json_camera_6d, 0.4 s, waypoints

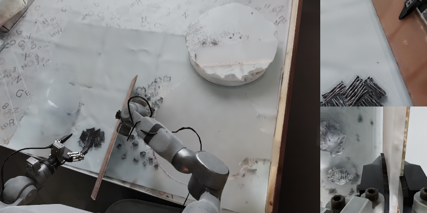R -188 53 1154, -32 4 95, -89 -36 -29, 10. L -339 141 1013, 48 -49 73, 87 40 -30, 100. Camera 1119, -16 -36 -92
{"right": {"position": [-0.188, 0.053, 1.154], "rotation": [-0.333, 0.931, -0.148, -0.886, -0.363, -0.288], "gripper": 0.010}, "left": {"position": [-0.339, 0.141, 1.013], "rotation": [0.144, -0.779, -0.610, 0.867, 0.396, -0.302], "gripper": 0.100}}

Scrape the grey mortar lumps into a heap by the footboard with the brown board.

{"right": {"position": [-0.184, 0.059, 1.166], "rotation": [-0.331, 0.932, -0.151, -0.889, -0.361, -0.282], "gripper": 0.000}, "left": {"position": [-0.339, 0.141, 1.013], "rotation": [0.144, -0.779, -0.610, 0.867, 0.396, -0.302], "gripper": 0.100}}
